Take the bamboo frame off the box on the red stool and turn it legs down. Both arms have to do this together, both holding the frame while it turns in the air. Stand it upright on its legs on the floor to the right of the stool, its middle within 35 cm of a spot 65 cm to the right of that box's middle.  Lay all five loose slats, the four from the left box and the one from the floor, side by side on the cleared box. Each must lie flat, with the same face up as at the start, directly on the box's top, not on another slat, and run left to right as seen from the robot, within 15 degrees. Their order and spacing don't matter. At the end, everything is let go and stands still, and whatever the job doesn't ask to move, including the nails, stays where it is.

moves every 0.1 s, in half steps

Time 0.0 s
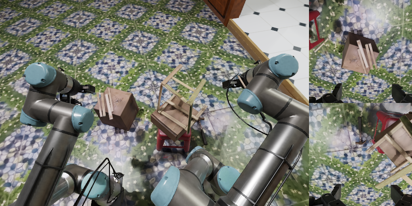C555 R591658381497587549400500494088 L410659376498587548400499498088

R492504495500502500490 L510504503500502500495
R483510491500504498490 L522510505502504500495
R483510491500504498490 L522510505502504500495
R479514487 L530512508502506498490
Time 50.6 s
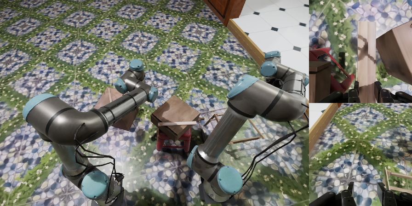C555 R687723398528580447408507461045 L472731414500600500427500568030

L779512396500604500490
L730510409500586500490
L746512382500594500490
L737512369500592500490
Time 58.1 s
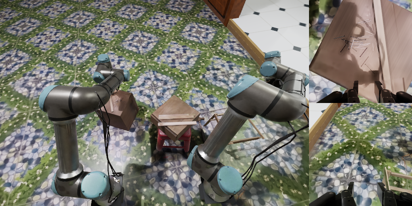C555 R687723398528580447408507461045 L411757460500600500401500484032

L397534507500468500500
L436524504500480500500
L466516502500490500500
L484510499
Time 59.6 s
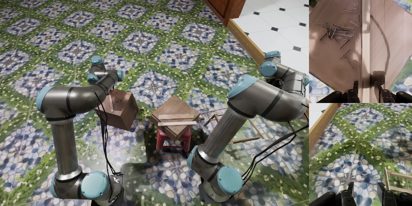C555 R687723398528580447408507461045 L400761461500600500404500473032

L498530498
L498536498
L498534498
L498530498
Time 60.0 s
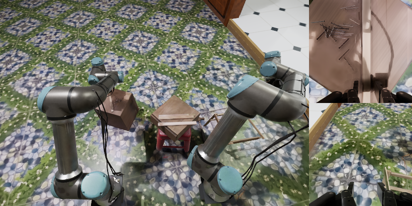C555 R687723398528580447408507461045 L400764461500600500404500473032

L498522498500500500467
L498514498500500500467
L498508498500500500467
L498506498
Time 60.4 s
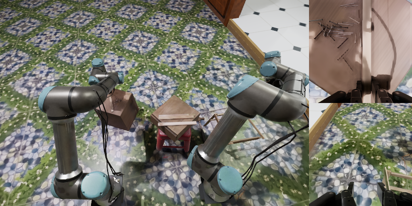C555 R687723398528580447408507461045 L400766461500600500404501473018

L498504498498500500477
L498504498498500500487
L498504498498500500487
L498504498498500502487
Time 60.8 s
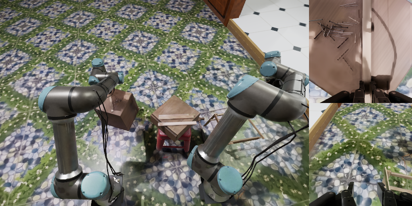C555 R687723398528580447408507461045 L400766461501600500404501473013

L498504498
L498502498
L498502498
L500504498
L506484494500498500490
L510464493500494500490
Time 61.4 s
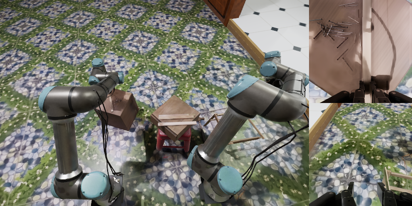C555 R687723398528580447408507461045 L400766461500600500404500473013

L539430481500482500490
L568398472500470500490
L599382462500458500490
L619376454500448500490
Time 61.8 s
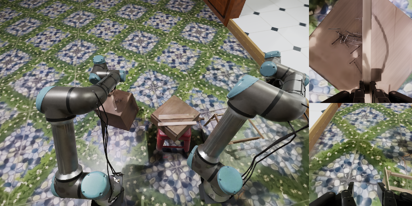C555 R687723398528580447408507461045 L407757458500600500407500463013

L597404460500458500490
L605404457500454500490
L609404455500452500490
L622396450502446500490
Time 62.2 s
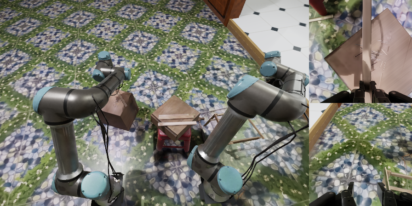C555 R687723398528580447408507461045 L420745453500600499416500445013

L632388446502442500490
L605410457502456500490
L607408457500454500490
L609406455500452500490
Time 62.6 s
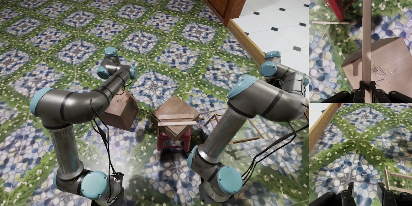C555 R687723398528580447408507461045 L434734447500600500430500429013

L587424464500462500490
L564444474500472500490
L537464484502484500490
L521478491502492500490
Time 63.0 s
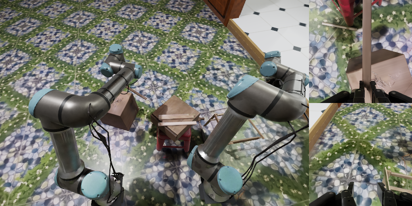C555 R687723398528580447408507461045 L442727444500600499440500420013

L510484497
L506490498
L502494498
hold
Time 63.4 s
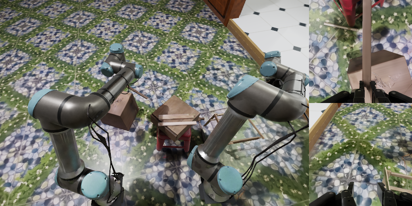C555 R687723398528580447408507461045 L443726443500600500441500419013

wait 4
L504502498
L520504493498496500490
L543504485498490500490
L574506473500482500490
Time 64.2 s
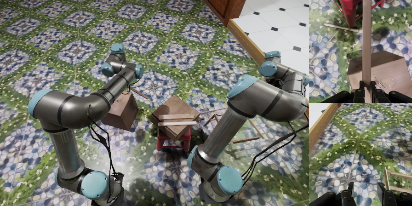C555 R687723398528580447408507461045 L445726442500600500442500418013

L603508461500476500490
L630510446500470500490
L651512434500464500490
L666514419500458500490
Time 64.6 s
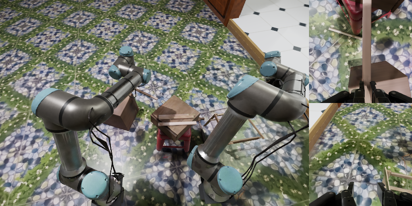C555 R687723398528580447408507461045 L459727436500600500452500412013

L675514405500454500490
L679516393500452500490
L678516383500452500490
L672518377500452498490
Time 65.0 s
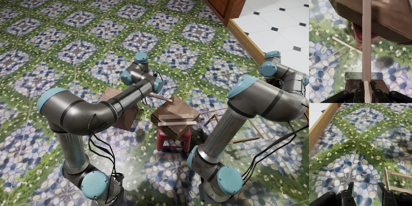C555 R687723398528580447408507461045 L480729424499600500470499405013

L661518372502452498490
L649518371502454498490
L632516376500456500490
L616514383500460500490
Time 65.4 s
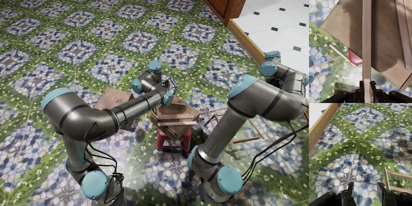C555 R687723398528580447408507461045 L499731409500600500489500401013

L597512398500466500490
L576510415500472500490
L554508437500480500490
L535506460500486500490
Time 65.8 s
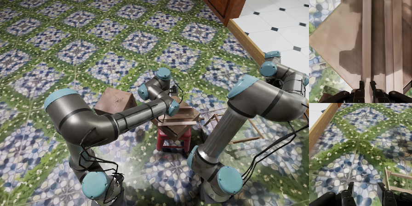C555 R687723398528580447408507461045 L508733398500600500501500400013

L520504477500492500490
L511502489
L506500494
L504500498
